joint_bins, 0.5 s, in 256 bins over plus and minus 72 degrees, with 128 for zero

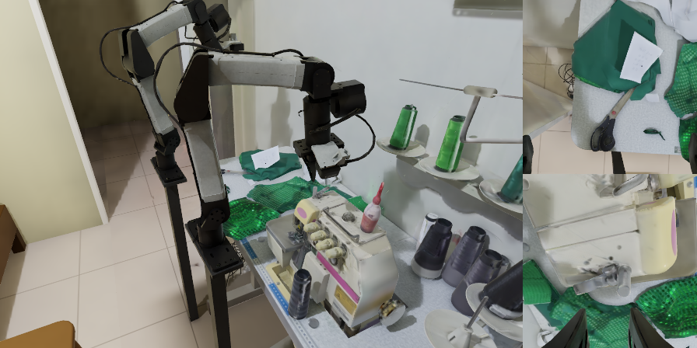R joints -19 84 79 -77 -1 87, 258 -309 276, 13 -3 -99, -95 27 -13, 28. L joints 14 78 98 -84 7 11, 278 269 396, 45 -1 -89, 2 -100 2, 98. Camera -180 -806 659, 42 75 -51, 87 -49 0

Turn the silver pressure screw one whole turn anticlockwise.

128 128 128 129 128 127 73 128 128 128 128 128 128 255
